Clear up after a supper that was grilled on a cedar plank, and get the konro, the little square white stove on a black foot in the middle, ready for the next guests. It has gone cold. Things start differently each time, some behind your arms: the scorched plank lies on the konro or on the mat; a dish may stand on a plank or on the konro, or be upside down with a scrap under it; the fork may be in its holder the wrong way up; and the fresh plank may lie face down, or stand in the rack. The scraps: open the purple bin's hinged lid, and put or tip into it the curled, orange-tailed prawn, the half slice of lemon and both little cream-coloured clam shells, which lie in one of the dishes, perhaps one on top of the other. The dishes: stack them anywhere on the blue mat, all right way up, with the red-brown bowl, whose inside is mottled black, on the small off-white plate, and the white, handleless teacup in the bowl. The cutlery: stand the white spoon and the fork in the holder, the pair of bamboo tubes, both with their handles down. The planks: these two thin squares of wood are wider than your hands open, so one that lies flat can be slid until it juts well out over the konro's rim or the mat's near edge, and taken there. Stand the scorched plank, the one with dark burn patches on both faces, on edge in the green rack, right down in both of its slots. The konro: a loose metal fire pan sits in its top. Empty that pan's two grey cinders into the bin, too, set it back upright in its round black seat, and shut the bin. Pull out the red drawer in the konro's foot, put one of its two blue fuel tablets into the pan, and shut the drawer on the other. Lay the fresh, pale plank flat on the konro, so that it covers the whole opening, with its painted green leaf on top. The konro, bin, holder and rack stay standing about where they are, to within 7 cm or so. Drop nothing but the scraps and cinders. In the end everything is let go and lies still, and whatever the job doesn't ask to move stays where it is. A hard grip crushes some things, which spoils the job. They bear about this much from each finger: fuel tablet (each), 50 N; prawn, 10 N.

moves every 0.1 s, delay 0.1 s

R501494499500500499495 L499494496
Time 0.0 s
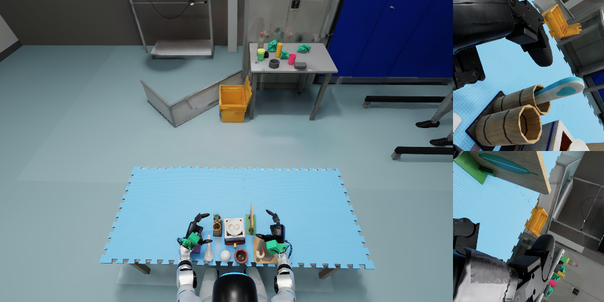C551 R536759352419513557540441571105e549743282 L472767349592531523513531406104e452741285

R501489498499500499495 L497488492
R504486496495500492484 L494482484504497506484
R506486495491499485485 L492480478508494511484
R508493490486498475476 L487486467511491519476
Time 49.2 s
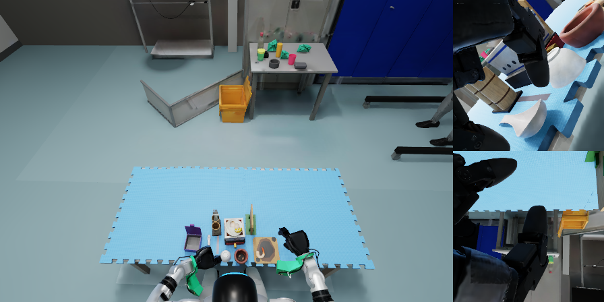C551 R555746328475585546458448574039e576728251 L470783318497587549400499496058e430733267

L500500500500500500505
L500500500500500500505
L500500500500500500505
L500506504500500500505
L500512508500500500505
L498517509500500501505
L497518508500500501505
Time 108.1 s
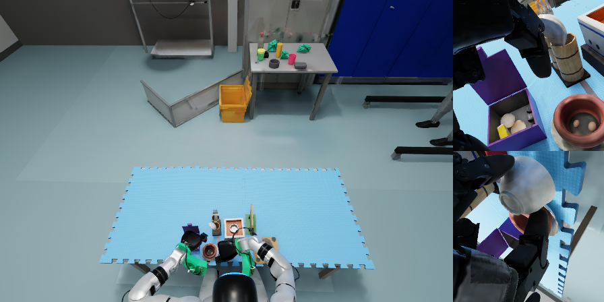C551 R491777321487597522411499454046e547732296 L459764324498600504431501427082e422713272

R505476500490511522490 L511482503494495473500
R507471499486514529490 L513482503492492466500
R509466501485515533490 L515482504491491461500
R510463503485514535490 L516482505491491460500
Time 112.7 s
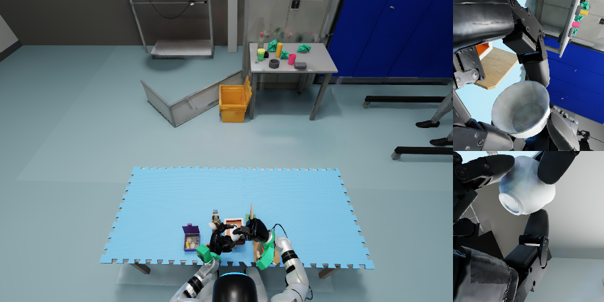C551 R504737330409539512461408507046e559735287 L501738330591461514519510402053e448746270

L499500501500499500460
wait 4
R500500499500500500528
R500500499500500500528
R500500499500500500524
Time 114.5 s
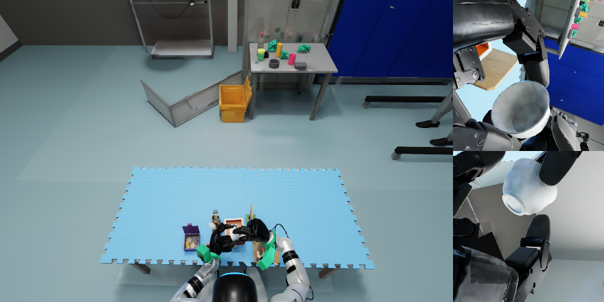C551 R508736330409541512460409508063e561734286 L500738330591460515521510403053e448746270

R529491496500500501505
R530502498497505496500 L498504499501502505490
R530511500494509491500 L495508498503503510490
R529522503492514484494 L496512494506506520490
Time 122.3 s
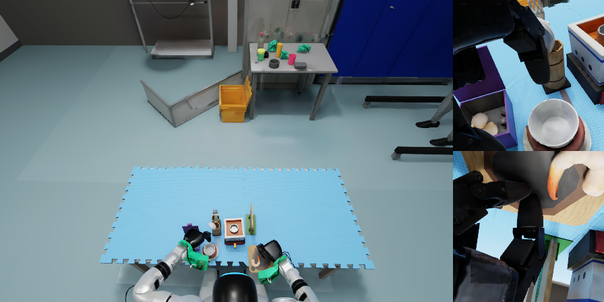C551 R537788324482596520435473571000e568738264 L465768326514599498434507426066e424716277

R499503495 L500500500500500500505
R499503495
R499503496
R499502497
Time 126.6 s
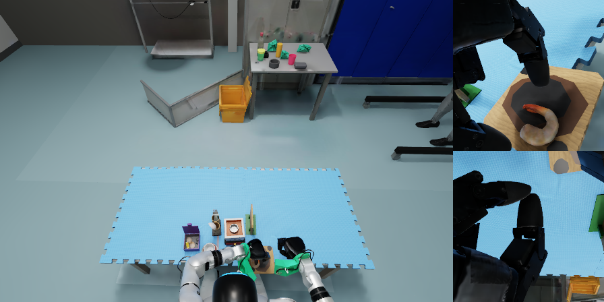C551 R555765321472595512465478591000e577726253 L527781313499600501400499498056e465732298

L499521499
L498520501499499501495
L496517501499499501495
L496511500500499501493
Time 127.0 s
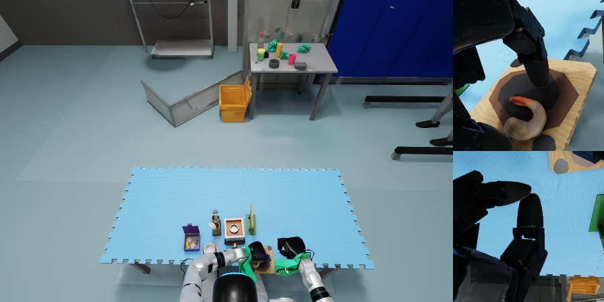C551 R555765321472595512465478591000e577726253 L527787313499600501400499498053e467733297

L497506500500499501493
L499504499500500500493
L499503499499500500493
L499503499499500501493
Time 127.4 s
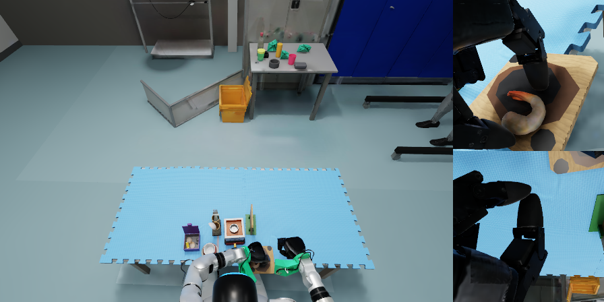C551 R555765321472595512465478591000e577726253 L526788313500600501400500498044e468734297

L499502499499499501493
L499502499499499501493
L499501500500500500493
L499501500500500500493
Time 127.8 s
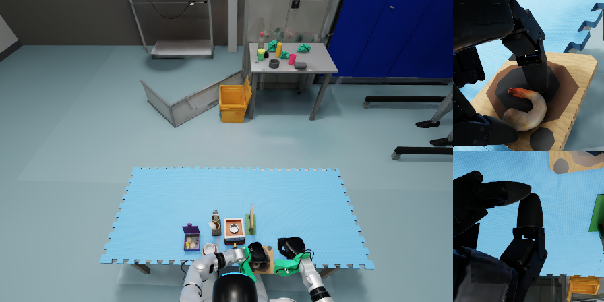C551 R555765321472595512465478591000e577726253 L526788313499600501400499498038e468734297

L499501500500500500493
L499501500500500500495
L499500500500500500495
L499500500500500500507
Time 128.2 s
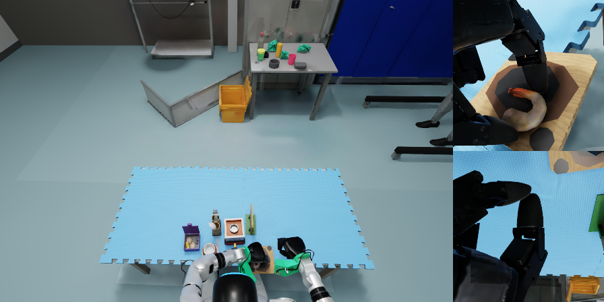C551 R555765321472595512465478591000e577726253 L526788313499600501400499498038e468734297

hold
hold
hold
L500491500
L500481499
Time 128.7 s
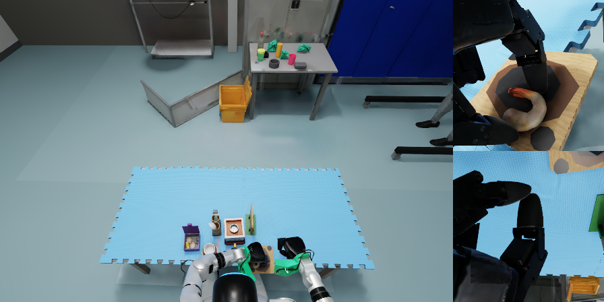C551 R555765321472595512465478591000e577726253 L526788312498600501400498498038e466733297

L491467500499499499500
L483458501
L467455501498498498500
L458455499498497497500
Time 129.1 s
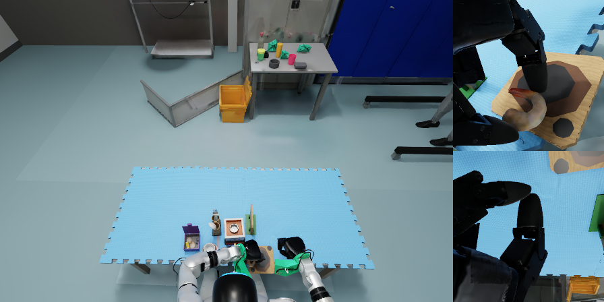C551 R555765321472595512465478591000e577726253 L518779313496600500400496496038e457731297

L449461500500496496500
L447466500501496494500
L446475503504495494500
L446479506507494493500
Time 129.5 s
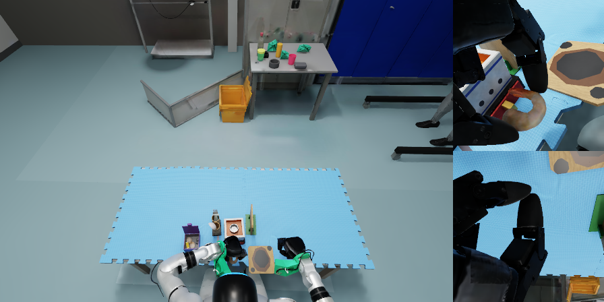C551 R555765321472595512465478591000e577726253 L494768314497600499401497487038e436722291

L447486511510492494500
L447490516513491494500
L450496521517490494500
L449501526519489496500
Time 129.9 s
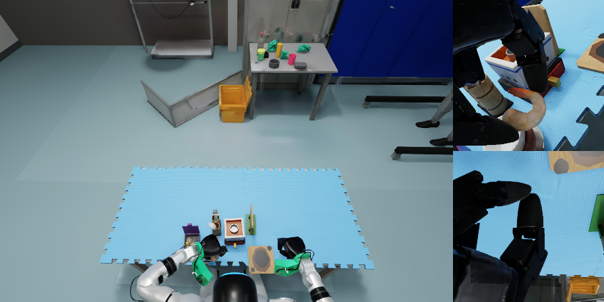C551 R555765321472595512465478591000e577726253 L474766317502599512403505475038e425715280

L452505531521487497500
L453507535522486497500
L456511538523485498500
L458512540523484499500
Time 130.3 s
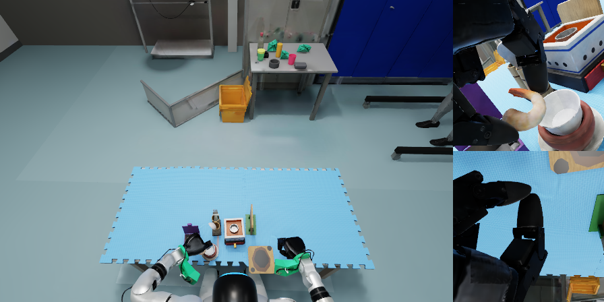C551 R555765321472595512465478591000e577726253 L461770325504595531407515465038e423715276

L467512533520486500500
L472511527517488501500
L480510519511492502500
L485509514507495502500
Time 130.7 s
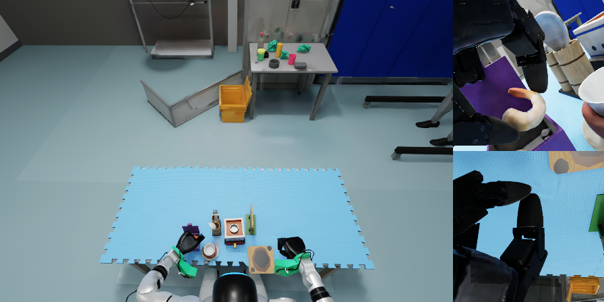C551 R555765321472595512465478591000e577726253 L452776336499586551414526456038e426722276

L489505508503498502500
L491501505
L493498502
L496498502
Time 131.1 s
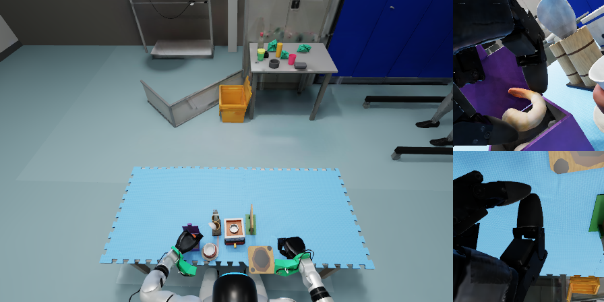C551 R555765321472595512465478591000e577726253 L450778337498585553414525456038e427724277

L496497502
L496497502
L497498502
L497498502
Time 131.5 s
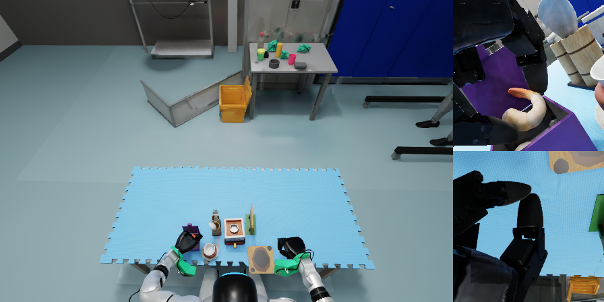C551 R555765321472595512465478591000e577726253 L450778337498585553414525456038e427724277

L498498502
L498499501
hold
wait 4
L500500500500500500523
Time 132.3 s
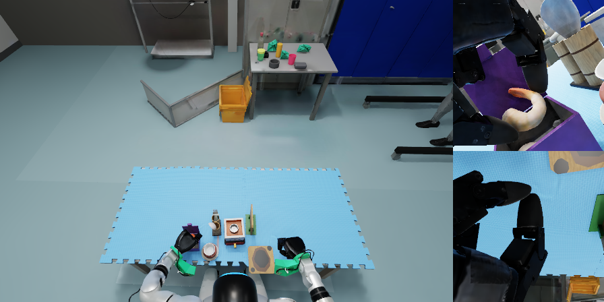C551 R555765321472595512465478591000e577726253 L449777337497584554414525456038e427724277

L500500500500500500523
L500500500500500500515
L500500500500500500512
L500500500500500500509
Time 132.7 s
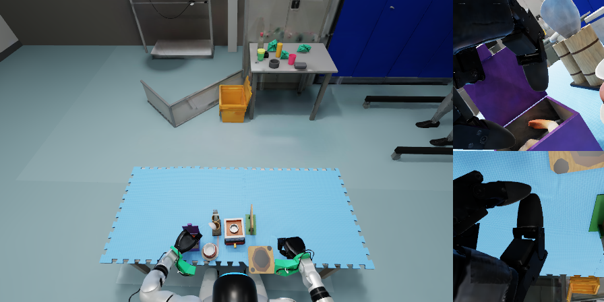C551 R555765321472595512465478591000e577726253 L449777337497584554414525456048e427724277

L500500500500500500507
L500500500500500500506
L500500500500500500506
L500500500500500500506
L500491497500500500506
L500483494500500500505
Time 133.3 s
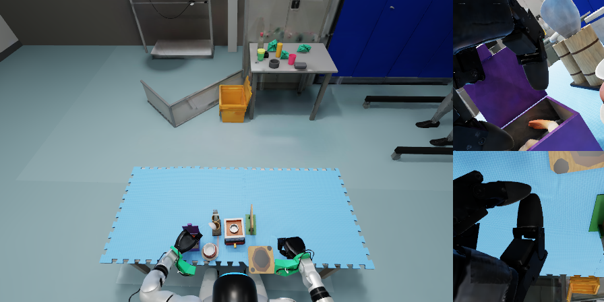C551 R555765321472595512465478591000e577726253 L449777337496584554414525456050e426722276

L503472490500498501496
L505467488499497501500
L506460493496491500494
L507457498493485498495
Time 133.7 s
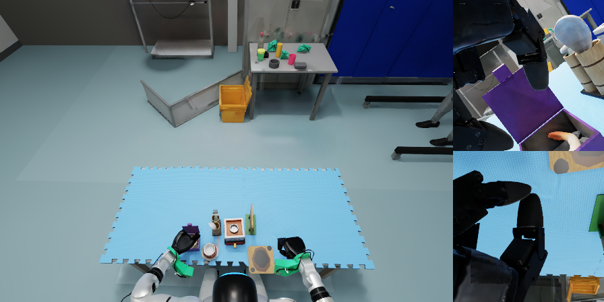C551 R555765321472595512465478591000e577726253 L447765334490585552415520452049e422715273

L506461508490477492493
L505468514489473487494
L502475519489470484493
L499479520490468483495
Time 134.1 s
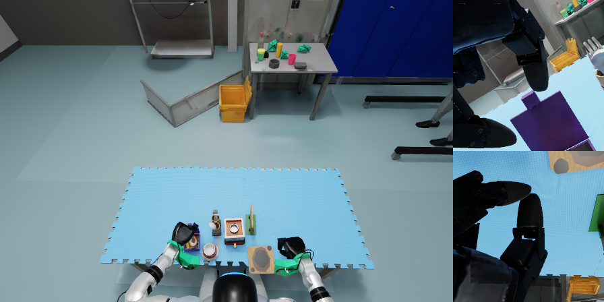C551 R555765321472595512465478591000e577726253 L448753338485591538436521426042e422710273

L498485520491467482495
L496488519491466482500
L496493515492467483500
L495496513493468484500
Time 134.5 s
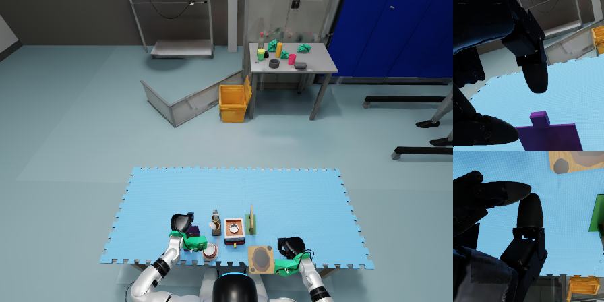C551 R555765321472595512465478591000e577726253 L449749345494597523474521406038e424715278

L494501510495475488500
L495503507497481492500
L496507506499490496500
L498510506500495498500
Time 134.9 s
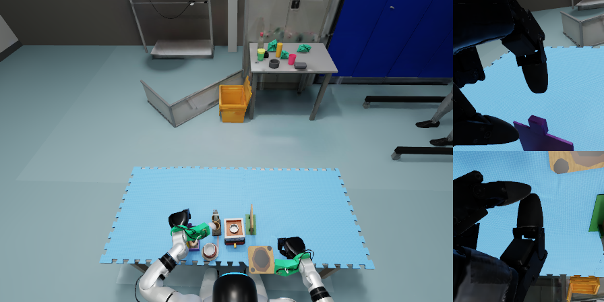C551 R555765321472595512465478591000e577726253 L448751348500599516501516401038e428719283

L499506505
L500502502
hold
hold
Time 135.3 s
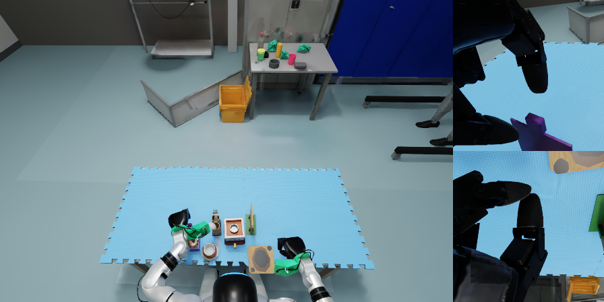C551 R555765321472595512465478591000e577726253 L447753349500599517503517401038e429720284

L502499501
hold
hold
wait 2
L500506502
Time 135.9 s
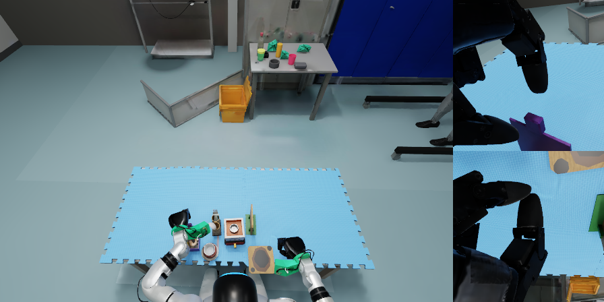C551 R555765321472595512465478591000e577726253 L447753349500599517502517401038e429721284

L500513503
L499517504500500500492
L498518504500499501492
L498513495504499501489
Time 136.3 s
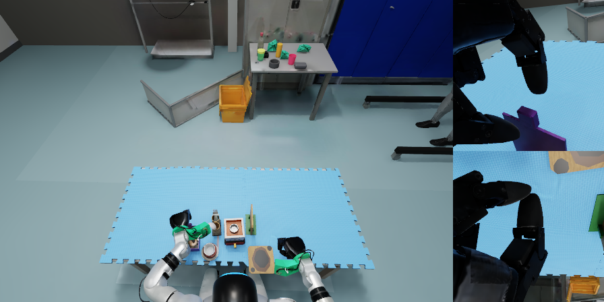C551 R555765321472595512465478591000e577726253 L448758350501598518503518402032e429723282

L499507486508500501492
L501501477513501500493
L502496475518501500500
L503499473520500500500
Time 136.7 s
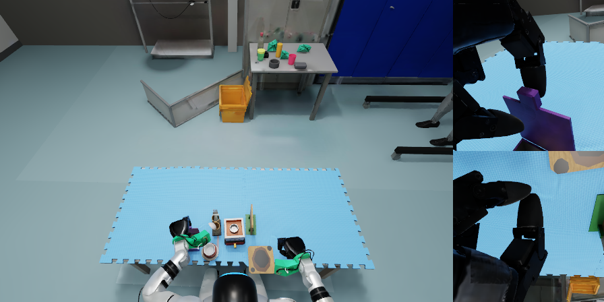C551 R555765321472595512465478591000e577726253 L447762342500596528503528404023e428727275

L504500475520500501500
L504505477520501501500
L504510478520502500500
L504517481519502500500
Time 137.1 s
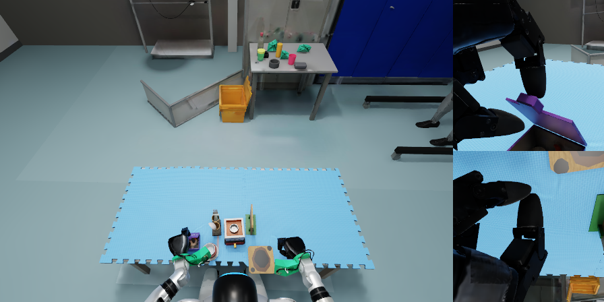C551 R555765321472595512465478591000e577726253 L447765332499587549503549413023e428732262

L503521483519501500500
L503526486518502501500
L504531487516502501500
L504530490512502501500
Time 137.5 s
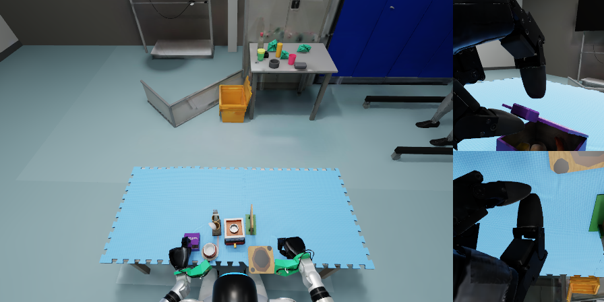C551 R555765321472595512465478591000e577726253 L447771329498574567503567426023e432737256

L504529491509502500500
L504522493507503500500
L504520494504502499500
L504513494501502499519
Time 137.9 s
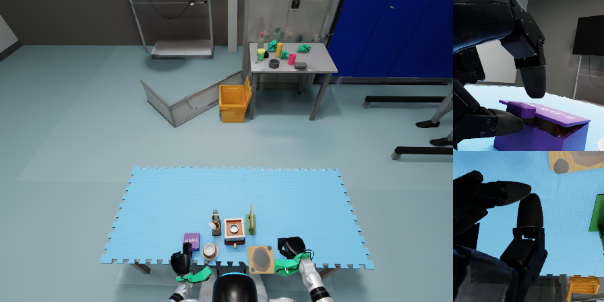C551 R555765321472595512465478591000e577726253 L447779328497563578502578437023e438742257

L504510494499502499519
L505506495498502499513
L505506496498501499509
L506505496498501499507
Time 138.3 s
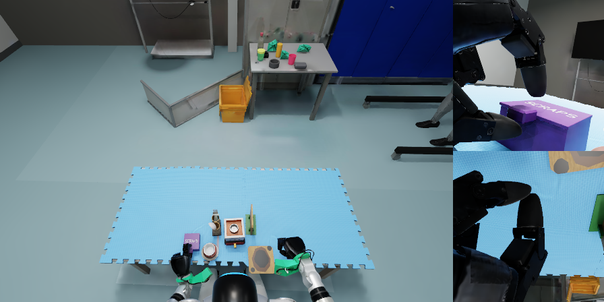C551 R555765321472595512465478591000e577726253 L447780327497562578502579438030e439743258

L505505496498502499506
L503504496498501499506
L502503497498501499506
L501502498499500499505
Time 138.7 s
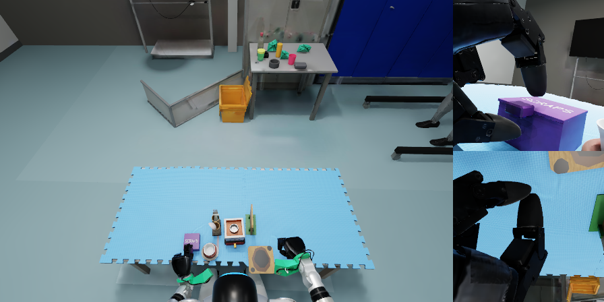C551 R555765321472595512465478591000e577726253 L448781327499563578501578437032e439743258

L501501499499500500505
L500501499500499500505
L500501499500500500505
L500500500500500500505
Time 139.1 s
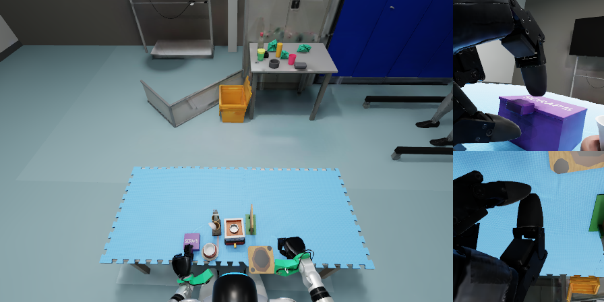C551 R555765321472595512465478591000e577726253 L449781326499563578501578437032e439743258

L499500500500500500505
L499500500500500500505
L499500500500500500505
R497494500500500500514 L500495494500500500505
R495489500500500499508 L500491488500500500505
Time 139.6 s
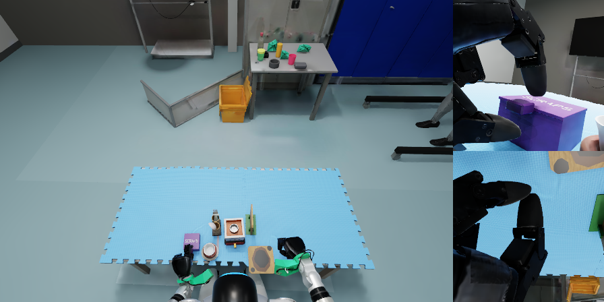C551 R555764322472595512465478591000e577726254 L448781325499564577501577436032e438742256

R484489500499497494511 L501483485500500499505
R474493499498495489510 L500478487500500499505
R461502498501491482515 L497478495495499496505
R454509497504488478514 L494481503490499493505
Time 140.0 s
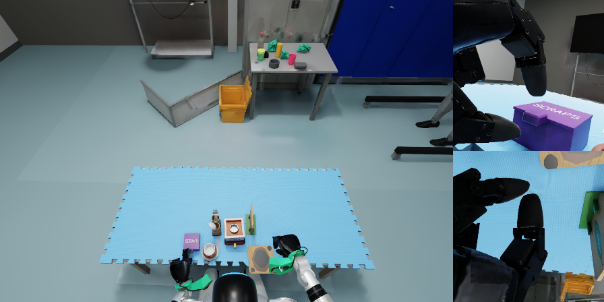C551 R546761322482598511457482588006e576728257 L448776320500567575502575433032e434738251

R452515497510485477517 L493485506490499492505
R454518496514484477514 L494488506492499494505
R457519496517481479515 L497493504496499496505
R458517497520479481513 L498496502499499498505e501501497
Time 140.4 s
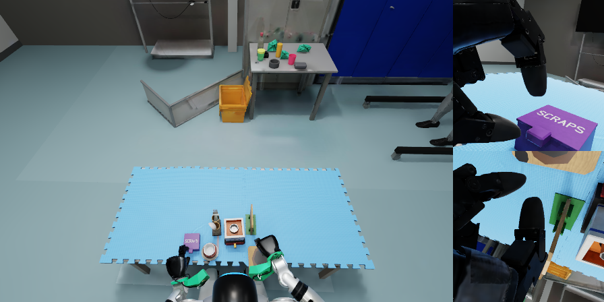C551 R529766322504597524436484575017e571735263 L446772321504574567508566425032e431735250

R460518498521477483514 L499497501501500499505
R459517499522475484512 L499496502502500501505
R461518499522472485511 L499496502502501501505
R462518499522471486509 L499497502501500501505
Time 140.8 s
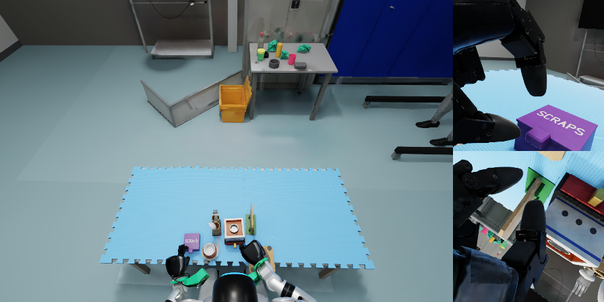C551 R518771323511587547418481554024e566740266 L446772321505575566509566425032e431735250

R465519499520472488508 L499498501501500501505
R467518500517474490507 L500499501500500501505
R474516501512480493506e489501519 L500499500500500500505
R479515501507486495505e489500519 L500500500500500500505
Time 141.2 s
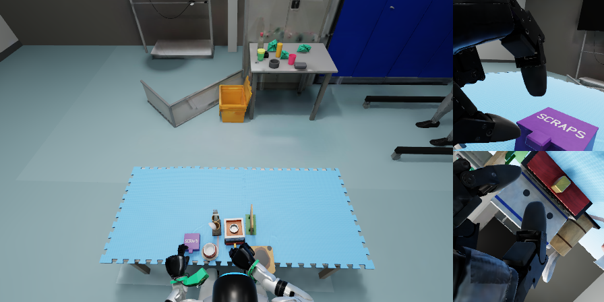C551 R507777326503571570403485519028e560742271 L445772321504574567508566426032e431735250

R484516502503493498505 L501499500501500500505
R487517504500497500505 L501500500500500500505
R491511503500498500505 L500500500500500500505
R494505500500498500505e495499507 L500500500500500500505
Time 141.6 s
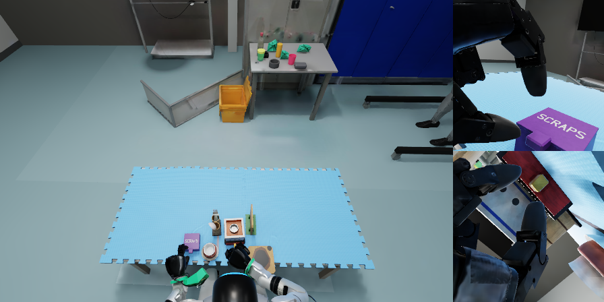C551 R504782328501569572402487513028e557743276 L445772322504574567508567426032e431735249

R494501497500498501505 L500500500500500500505
R494500496500498501505 L500500500500500500505
R494500496499499501505 L500500500500500500505
R494500497500499501505 L500500500500500500505
